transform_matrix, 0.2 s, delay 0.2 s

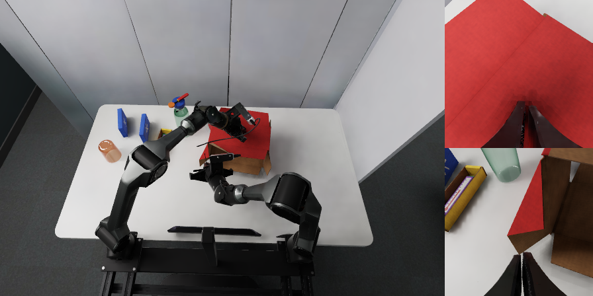R 285 28 104, 75 35 -56, 25 -94 -25, 0. L 419 -116 156, 23 -61 -76, -85 -51 15, 0. Camera -158 -40 978, 51 1 -86, 2 -100 0
right matrix: 0.614 0.245 0.750 0.285 -0.050 -0.937 0.347 0.028 0.788 -0.251 -0.563 0.104; gripper: 0.000
left matrix: 0.476 -0.848 0.234 0.419 -0.606 -0.509 -0.612 -0.116 0.638 0.149 -0.756 0.156; gripper: 0.000

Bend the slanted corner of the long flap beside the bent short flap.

right matrix: 0.550 0.244 0.799 0.285 -0.159 -0.908 0.387 0.032 0.820 -0.340 -0.460 0.143
left matrix: 0.490 -0.844 0.216 0.416 -0.623 -0.513 -0.591 -0.113 0.610 0.156 -0.777 0.141
